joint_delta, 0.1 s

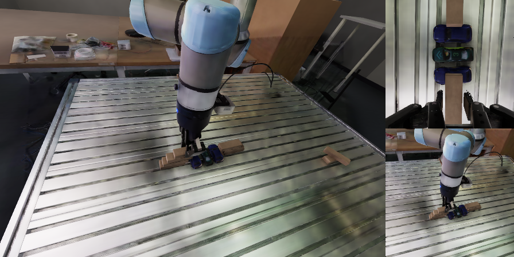R joints 54 -78 123 -135 -91 53, 451 -169 65, -1 -1 -100, 100 3 -1, 32. Camera 688 -270 415, -64 29 -72, 29 95 12

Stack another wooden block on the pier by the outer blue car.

R499500500500500499512
